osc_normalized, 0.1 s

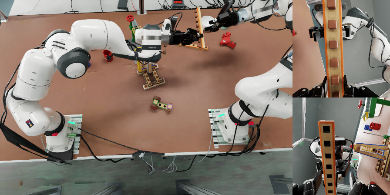R 474 -381 318, -28 96 0, 17 5 -98, 58. L 384 -314 327, 0 -100 -6, -19 -6 98, 32. Camera -257 11 1030, 39 -1 -92, -5 -100 -1

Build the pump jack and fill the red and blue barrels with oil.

[0.000, 0.000, 0.000, 0.000, 0.000, 0.000, -0.28, 0.003, 0.001, -0.003, 0.005, 0.001, 0.003, 1.00]
